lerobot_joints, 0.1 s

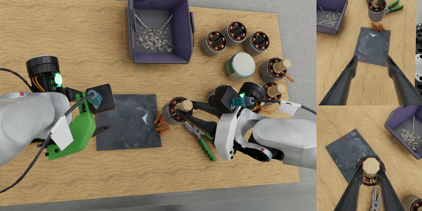R joints -71 -49 105 -15 71 -18 5, 275 -61 112, 48 62 -62, 79 -62 0, 17. L joints -93 50 -125 -6 -65 -18 -9, 263 89 140, 13 -78 -62, -99 -17 1, 40. Camera 161 202 712, 18 -33 -93, -10 -94 32
{"right_j1.pos": -71.2, "right_j2.pos": -48.8, "right_j3.pos": 105.2, "right_j4.pos": -15.2, "right_j5.pos": 71.1, "right_j6.pos": -17.9, "right_j7.pos": 5.2, "right_grip.pos": 42, "left_j1.pos": -93.5, "left_j2.pos": 49.9, "left_j3.pos": -125.5, "left_j4.pos": -6.0, "left_j5.pos": -65.2, "left_j6.pos": -18.4, "left_j7.pos": -8.5, "left_grip.pos": 97}

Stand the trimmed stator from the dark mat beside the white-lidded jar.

{"right_j1.pos": -71.3, "right_j2.pos": -51.1, "right_j3.pos": 104.8, "right_j4.pos": -15.4, "right_j5.pos": 71.6, "right_j6.pos": -17.7, "right_j7.pos": 4.5, "right_grip.pos": 9, "left_j1.pos": -93.5, "left_j2.pos": 49.9, "left_j3.pos": -125.5, "left_j4.pos": -6.0, "left_j5.pos": -65.2, "left_j6.pos": -18.4, "left_j7.pos": -8.5, "left_grip.pos": 100}
